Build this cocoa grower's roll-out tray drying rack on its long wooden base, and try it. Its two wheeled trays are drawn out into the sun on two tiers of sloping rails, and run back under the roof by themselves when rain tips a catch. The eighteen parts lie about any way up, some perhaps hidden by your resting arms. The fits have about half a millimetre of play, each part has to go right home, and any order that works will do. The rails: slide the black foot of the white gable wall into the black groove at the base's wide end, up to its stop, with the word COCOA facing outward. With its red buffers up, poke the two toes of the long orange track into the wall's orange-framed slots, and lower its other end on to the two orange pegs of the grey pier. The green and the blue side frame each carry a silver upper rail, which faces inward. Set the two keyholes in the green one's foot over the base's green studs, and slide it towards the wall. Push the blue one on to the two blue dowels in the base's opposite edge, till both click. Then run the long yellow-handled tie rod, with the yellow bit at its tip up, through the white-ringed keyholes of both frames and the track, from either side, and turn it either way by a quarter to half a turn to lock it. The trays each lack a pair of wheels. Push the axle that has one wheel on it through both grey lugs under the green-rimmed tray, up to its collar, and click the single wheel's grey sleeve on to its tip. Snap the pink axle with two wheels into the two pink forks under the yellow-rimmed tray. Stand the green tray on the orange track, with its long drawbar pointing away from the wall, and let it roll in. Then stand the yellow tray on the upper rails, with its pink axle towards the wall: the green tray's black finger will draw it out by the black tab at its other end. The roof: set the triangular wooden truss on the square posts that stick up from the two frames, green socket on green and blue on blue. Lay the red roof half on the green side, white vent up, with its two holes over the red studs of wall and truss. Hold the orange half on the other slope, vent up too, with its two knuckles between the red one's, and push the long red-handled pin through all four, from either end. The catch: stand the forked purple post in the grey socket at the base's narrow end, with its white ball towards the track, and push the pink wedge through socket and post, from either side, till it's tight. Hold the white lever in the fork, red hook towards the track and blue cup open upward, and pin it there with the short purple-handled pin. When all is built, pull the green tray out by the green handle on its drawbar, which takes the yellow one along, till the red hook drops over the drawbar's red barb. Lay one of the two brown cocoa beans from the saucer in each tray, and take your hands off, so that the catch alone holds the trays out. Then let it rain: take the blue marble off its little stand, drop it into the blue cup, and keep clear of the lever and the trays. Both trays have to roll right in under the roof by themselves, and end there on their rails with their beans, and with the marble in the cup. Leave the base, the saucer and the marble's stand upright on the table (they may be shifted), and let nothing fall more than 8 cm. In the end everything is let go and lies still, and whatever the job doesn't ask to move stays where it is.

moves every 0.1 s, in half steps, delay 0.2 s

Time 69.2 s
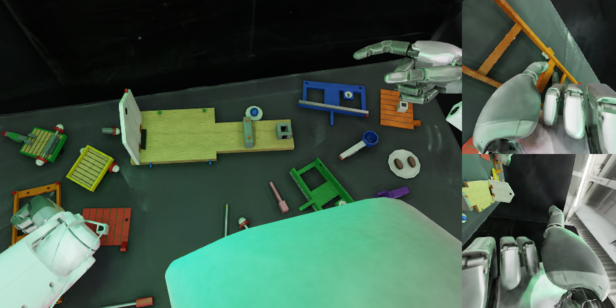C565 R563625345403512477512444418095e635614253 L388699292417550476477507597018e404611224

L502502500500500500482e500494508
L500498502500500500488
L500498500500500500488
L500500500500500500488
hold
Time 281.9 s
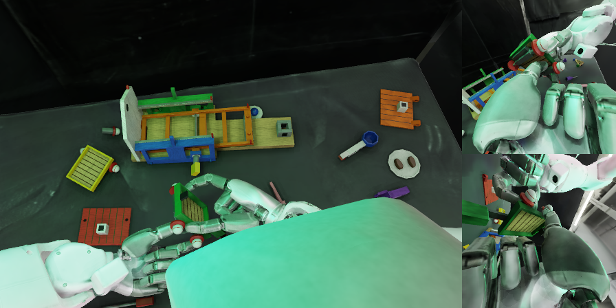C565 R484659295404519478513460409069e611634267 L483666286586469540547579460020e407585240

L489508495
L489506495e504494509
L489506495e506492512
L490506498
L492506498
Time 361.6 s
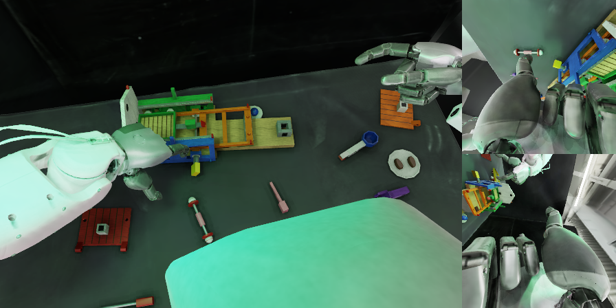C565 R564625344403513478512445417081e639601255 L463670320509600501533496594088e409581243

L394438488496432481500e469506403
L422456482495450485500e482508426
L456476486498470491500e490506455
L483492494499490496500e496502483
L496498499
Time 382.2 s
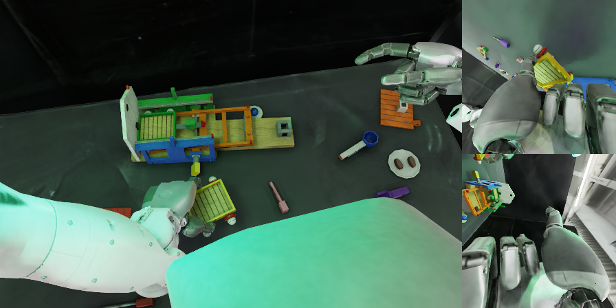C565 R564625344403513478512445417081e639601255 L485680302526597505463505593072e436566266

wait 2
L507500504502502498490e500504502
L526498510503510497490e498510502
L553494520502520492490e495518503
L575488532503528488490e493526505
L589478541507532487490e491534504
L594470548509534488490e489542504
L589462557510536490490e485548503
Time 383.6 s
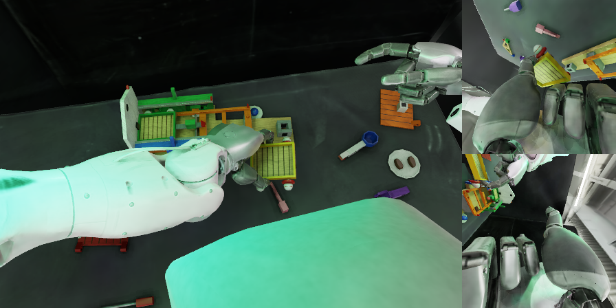C565 R564625344403513478512445417081e639601255 L517666325538592503510493599072e431583266

L437468586504502509490e483552486
L412480578497494512490e484550482
L395492566493490513490e486546482
L386500552489486512490e486542480
L383508535488484509490e486536480
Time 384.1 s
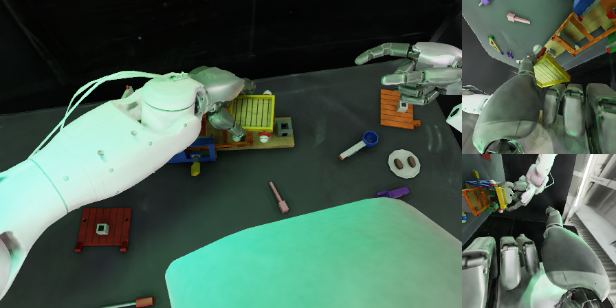C565 R564625344403513478512445417081e639601255 L503657348530595505514491599072e427596263

L393514520486484507490e488530483
L409516510487486505490e491524486
L434514503489490504490e494518490
L461508501493494503490e497510493
L486502499e498504498
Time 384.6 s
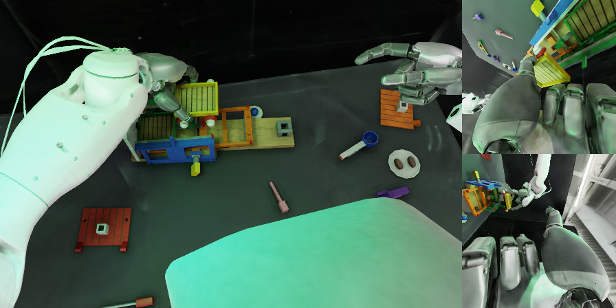C565 R563625344403513478512445417081e639601255 L476660355522598497501503600072e424604259

hold
hold
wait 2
L500510500
L500518500
L500518500
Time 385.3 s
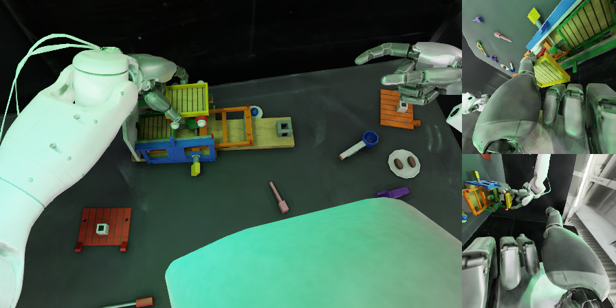C565 R563625344403513478512445417081e639601255 L472661355521598496500505600072e423606258

L500516500
L500514500498500498490
L500514500
L502512500
L502510500
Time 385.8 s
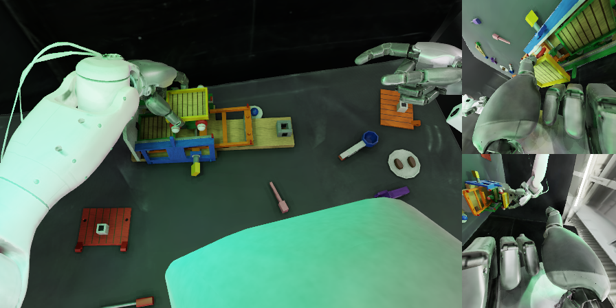C565 R563625344403513478512445417082e639601255 L472665355522597495500505600072e424607258

L500510500
L500510500
L500508500
L500508500
L500508500
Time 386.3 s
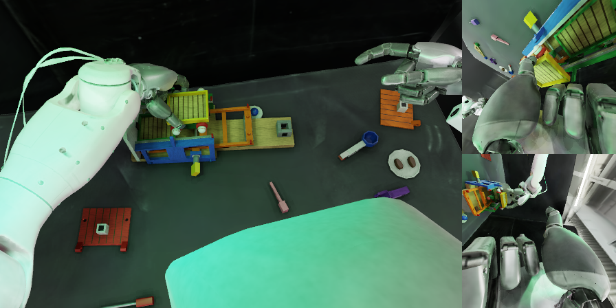C565 R563625344403513478512445417082e639601255 L472667355522597495500505600072e425608258

L502508500
L502506500
L500506500
L500508500
L500508500
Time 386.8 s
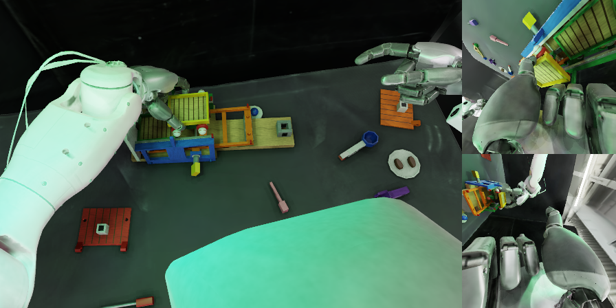C565 R563625344403513478512445417082e639601255 L472669355522597495500505600072e425609258

L500508500
L500508500
L502506500
hold
hold
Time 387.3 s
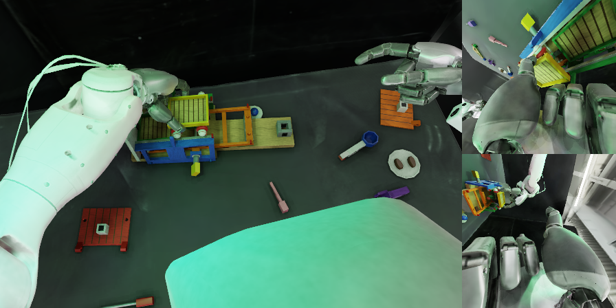C565 R563625344403513478512445417082e639601255 L472671355522597495500505600072e426609258

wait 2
L500502500
L500506500
L500506500502498500490
L500506498
L498506500
L498508500
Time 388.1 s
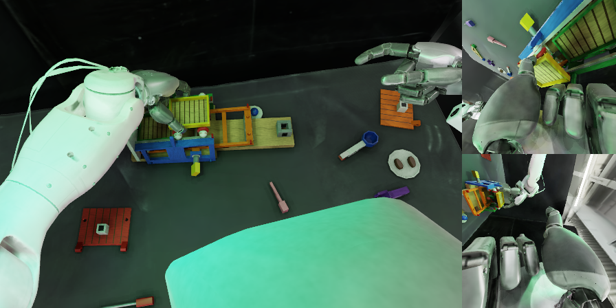C565 R563625344403513478512445417082e639601255 L472672355522597496499505600072e426610258

L500506500
L500504500
L500506500
L500508500
L500504500
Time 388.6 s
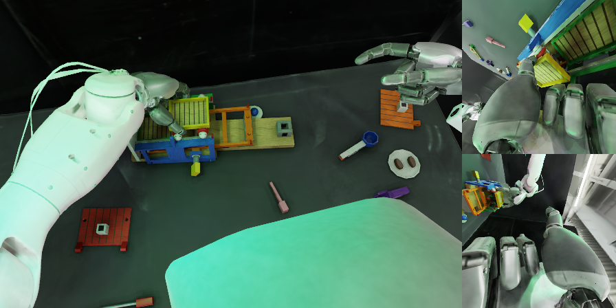C565 R563625344403513478512445417082e639601255 L472674355522597496499504600072e426611258

hold
hold
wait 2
L500502500500500500514
L500502500500500500506
hold
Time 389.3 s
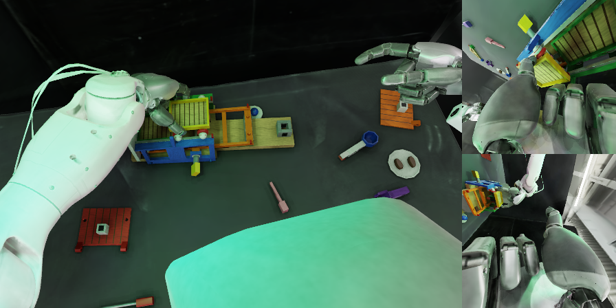C565 R563625344403513478512445417082e639601255 L472674355522597496499504600072e426611258

hold
hold
hold
hold
L498502500500500500512
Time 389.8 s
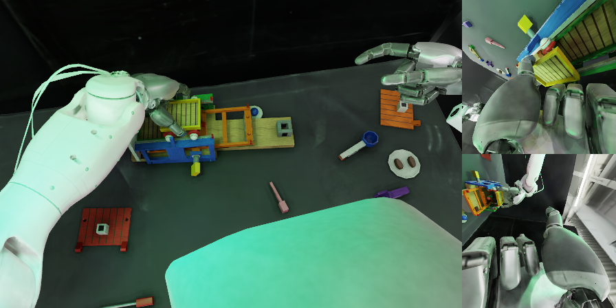C565 R563625344403513478512445417082e639601255 L472675355522597496499504600076e426611258

L497504497500500500512
L497504497500500500506
hold
hold
hold
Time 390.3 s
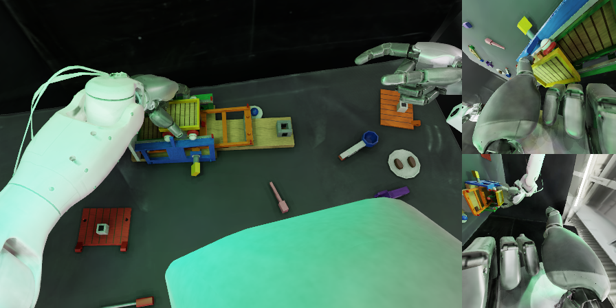C565 R563625344403513478512445417082e639601255 L471675354522597496499504600084e426611258

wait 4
L498488502
L495476505
L492470506
L492472506
L494472507
L494472507
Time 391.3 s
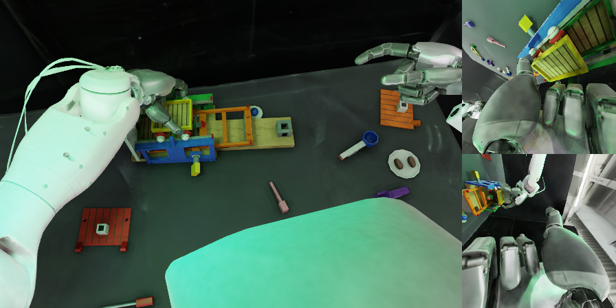C565 R563625344403513478512445417082e639601255 L470670355522598496499504600084e425609258

L497482503
L500494502500500500460
L500500500500500500460
L500500500500500500460
L500498500500500500481
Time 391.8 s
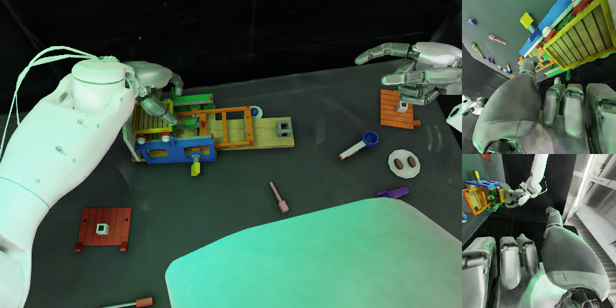C565 R563625344403513478512445417082e639601255 L469667356522598496499504600052e425608258

L500498500500500500492
hold
hold
hold
hold
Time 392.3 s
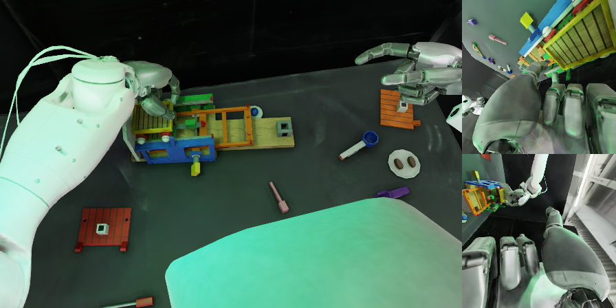C565 R563625344403513478512445417082e639601255 L469667356522598496499504600021e425607258

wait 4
L519502496502506502500e502500502
L570504481510528509500e508500508
L632508454519556517500e517498514
L676512423524576522500e524494522
L691514392528588523500e529492525
L681516365527592518500e530492523
L652518356523586516500e528492521
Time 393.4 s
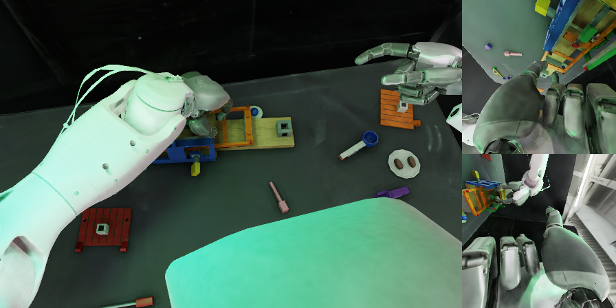C565 R563625344403513478512445417082e639601255 L499669343508600504543493590021e428607261

L609516375518570510500e523494518
L562510420511544505500e514496509
L522504468503516503500e505498503
L503500495
hold
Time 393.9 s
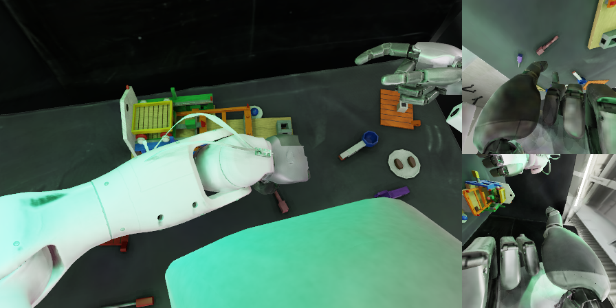C565 R563625344403513478512445417082e639601255 L529672315504598517587488548021e434605266

hold
hold
L502542502e510520500
L503622505e533558497
L503642497e538566494
L504574491e519534496
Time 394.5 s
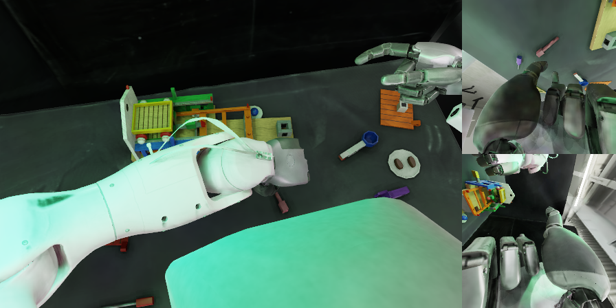C565 R563625344403513478512445417082e639601255 L529679315504598518587488548021e435607266

L503514497
hold
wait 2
L500506502
L499512504
L502516502
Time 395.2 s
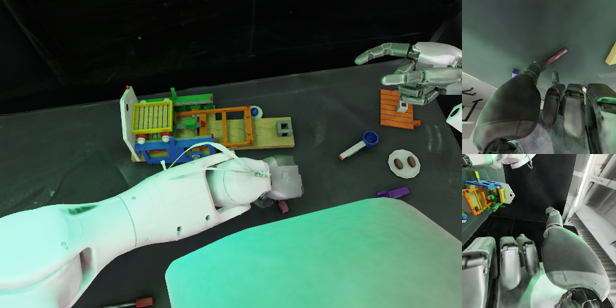C565 R563625344403513478512445417082e639601255 L529693314504598517587488548021e440614265

L502514500e513478515
L502510500498500498500e512472519
L501506506
L500510502
L500510500
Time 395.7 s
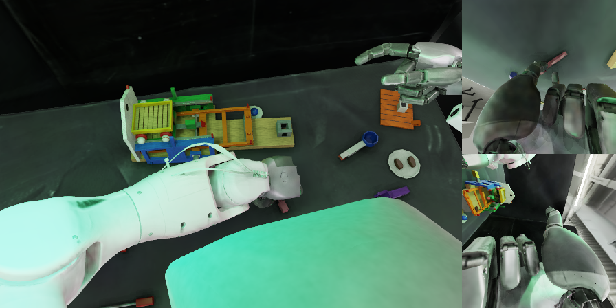C565 R563625344403513478512445417082e639601255 L530696315505598517587488548021e442612267

L500508500e510488510
L502508500e512484511
L501504504
L502508500
L502508500
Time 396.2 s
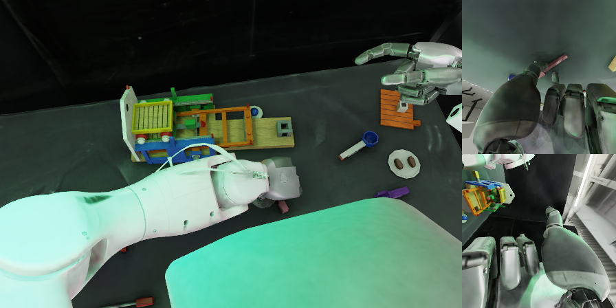C565 R563625344403513478512445417082e639601255 L530698316505598517587488548021e444611269

L500506500
L500504498500500500488
L503506497500500500488e508490508
L503506497e510488509
L504504499
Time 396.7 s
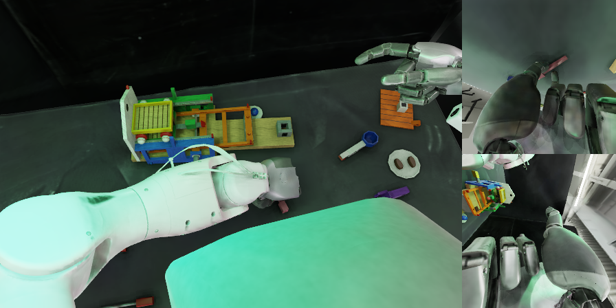C565 R563625344403513478512445417082e639601255 L530700316505599517587488548011e445611269

L503506497
L503504497500500500492
L500502498500500500492
hold
hold
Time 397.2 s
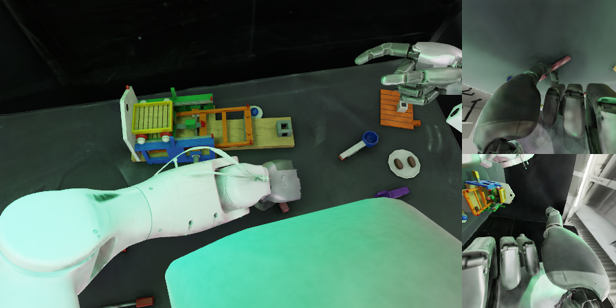C565 R563625344403513478512445417082e639601255 L531701315505598517587487548003e446610270

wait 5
L500488500
L500476500
L499482504
L500482502
L500474500
L500480502
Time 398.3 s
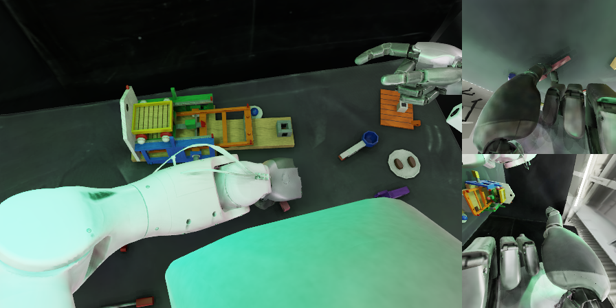C565 R563625344403513478512445417082e639601255 L531698315505598517587487548003e445608270

L500490502
L500494500
L500496500
hold
hold
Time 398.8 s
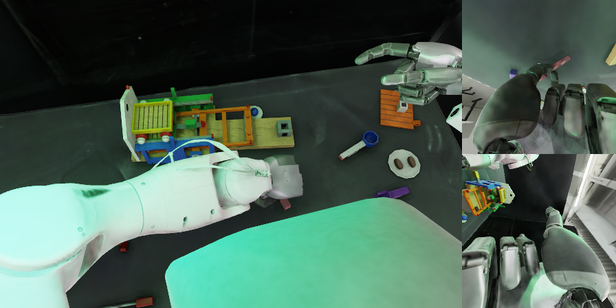C565 R563625344403513478512445417082e639601255 L530694315505598517587487548003e444606270

hold
R500500500500500500460
R500500500500500500460
R500500500500500500484
hold
hold
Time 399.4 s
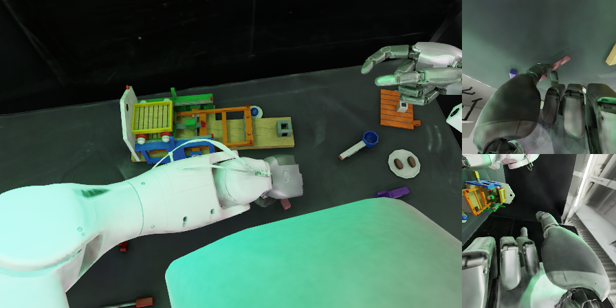C565 R563625344403513478512445417040e639601255 L530694315505598517587487548003e444606270

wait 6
R498498500500500502500e500500500
R489494495496498507500e498504502
R476486490495496513500e497508505
R464480486493494521500e494512507
R457474482491492529500e491516510
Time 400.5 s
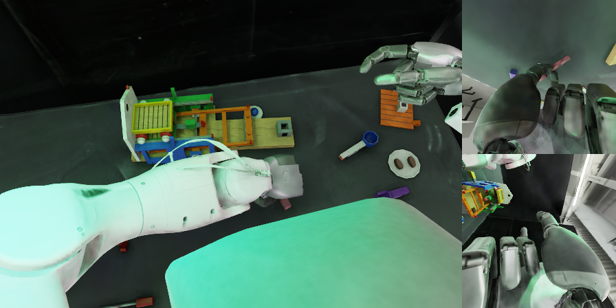C565 R562624343403509477514444418041e638602255 L530694315505598517587487548003e444606270

R452468479488490534500e490520510
R450460476485490540500e487526511
R452454475483490545500e488530509
R456448476480490551500e486534509
R464444479477490556500e482538508
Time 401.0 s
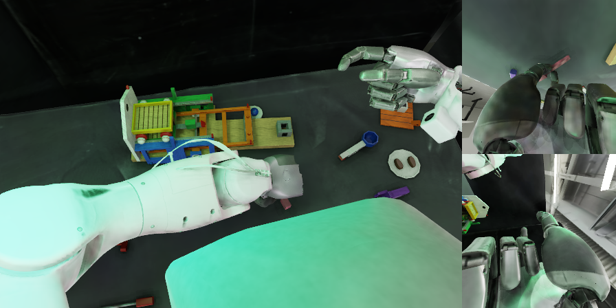C565 R550615338407477470538444426041e636607257 L530694315505598517587487548003e444606270

R477444484474492560500e480542506
R490446490471494563500e479544501
R505450497468496567500e478548497
R519460506463498570500e477552493
R535472516461500571500e476554488
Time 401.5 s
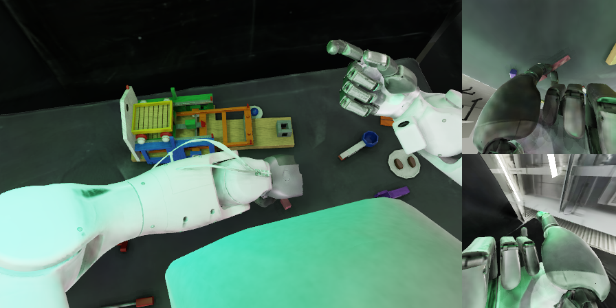C565 R544600335437426477570459441041e631617258 L530694315505598517587487548003e444606270

R550488522459502573500e475554482
R563508529454504574500e475554476
R570530533452508573500e474554469
R577552532450510573500e473554465
R580576529449510570500e473550459
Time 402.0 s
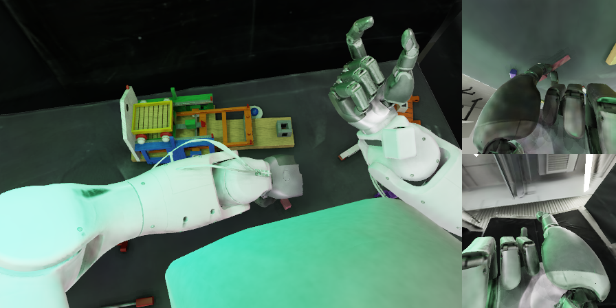C565 R557596340500401513586493449041e625631254 L530694315505598517587487548003e444606270

R579598520449512570500e474548453
R575614511447514568500e472544451
R570628500446514566500e474540445
R560638487447516562500e474536443
R549644474449516560500e474532443
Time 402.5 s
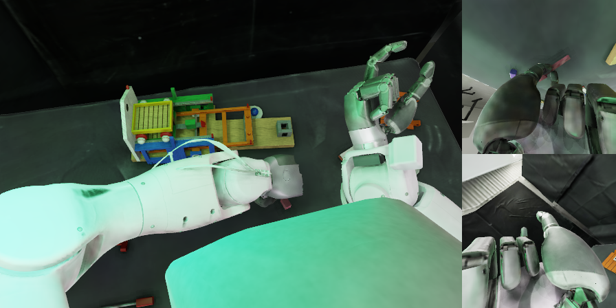C565 R579623346564444553572520434041e617644241 L530694315505598517587487548003e444606270

R538642461450516558500e474526443
R528638449453516555500e477522441
R520630441455514551500e479516442
R511620435458514548500e480512444
R503608433462514542500e479510448
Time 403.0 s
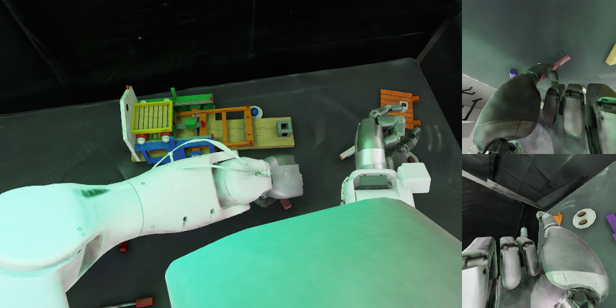C565 R588657337584504554552519417041e611651227 L530694315505598517587487548003e444606270

R497594432465512537500e480506452
R492580435470510534500e484504455
R491566440474510531500e486502462
R491552449478510526500e489500469
R493540459483506519500e491500477
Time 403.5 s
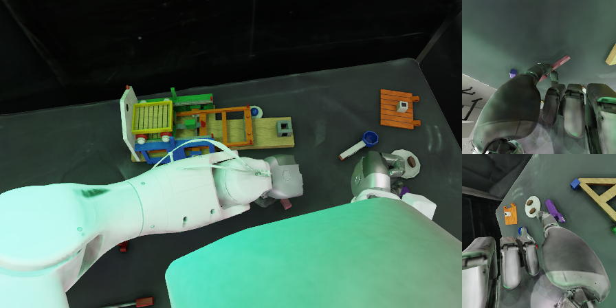C565 R588682320579549536537507407041e607653215 L530694315505598517587487548003e444606270

R495528470489504514500e494500482
R496514483492502506500e496500491
R497506493e497500497
hold
hold
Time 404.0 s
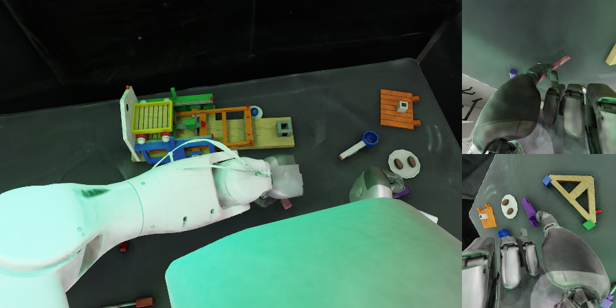C565 R587689312573563526532501405041e605653210 L530694315505598517587487548003e444607270

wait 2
L505498495499500496499e497506497
L521496482494494482499e489522487
L534492467486486464499e475542474
L540484462481478450499e464558459
L530474466479470440499e458570443
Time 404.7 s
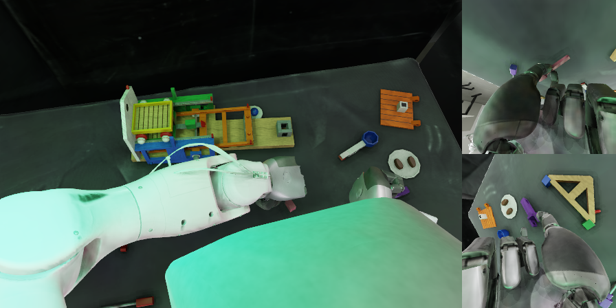C565 R587689312573563525532500405041e605653210 L534693312514598514584481551003e441610267

L513464478476462433499e451574427
L485458494478452433499e450572413
L453458508482444436499e449562402
L418466516483442441499e450550394
L393476520487440450499e454538395
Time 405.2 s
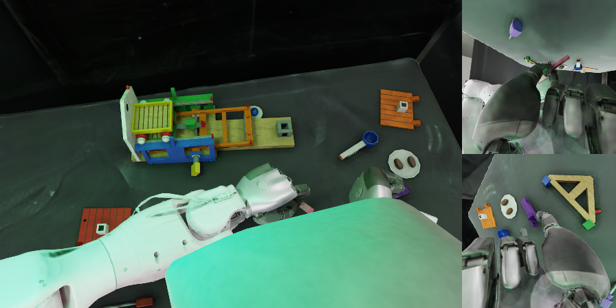C565 R587689312573563525532500405041e605653210 L536683308564576512540454579003e430627250

L377486517491442459499e459524400
L376492511493448468499e465512410
L388498503495456478499e472502426
L412500498495468485499e480498446
L447500498498480491499e489498469
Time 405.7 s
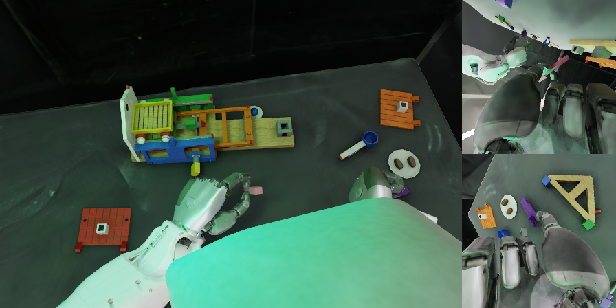C565 R587689312573563525532500405041e605653210 L508677312576549543477457588003e420634226

L480500497500492498499e497500487
hold
hold
hold
hold
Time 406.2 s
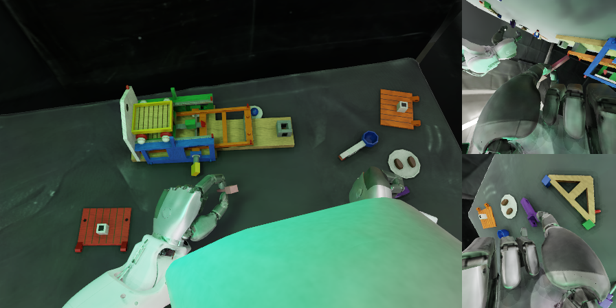C565 R587689312573563525532500405041e605653209 L498676312572545552464460584003e417634219

R504506501500500502500
R507510504
R507512504
R505512503500500502500
R506510501
R506506501
R506506501e511496505
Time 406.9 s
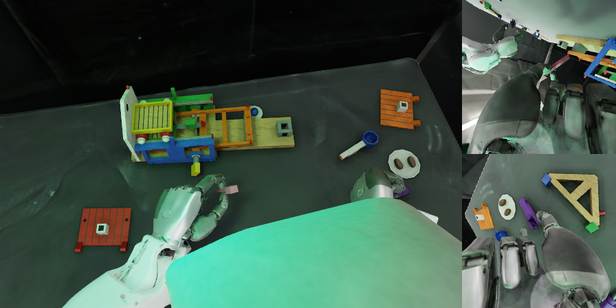C565 R588692312572564525533500405041e604653209 L498676312572546552465460584003e417634219

R506506501500500502500e513496505
R506506501
R503506503
R503506503
R503506503500502502500
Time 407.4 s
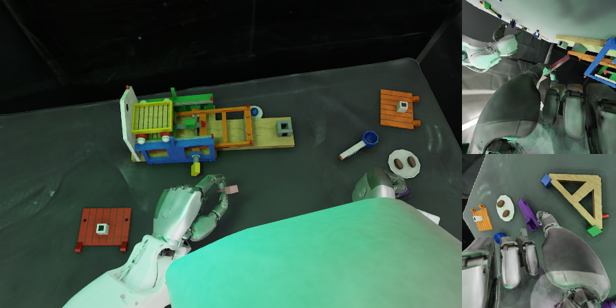C565 R589694313572565525533500405041e606652209 L498676312572546552464460584003e417634219

R504506501
R504504501
R504504501
R503506503
R504504501
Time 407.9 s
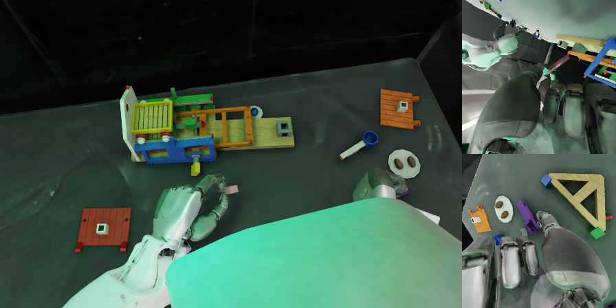C565 R590695313572566524532500405041e605652210 L498676312572546552464460584003e417634219

R500504502500500502487
R498506502500500502487
R498506502502500500494
hold
R500500500500500500480
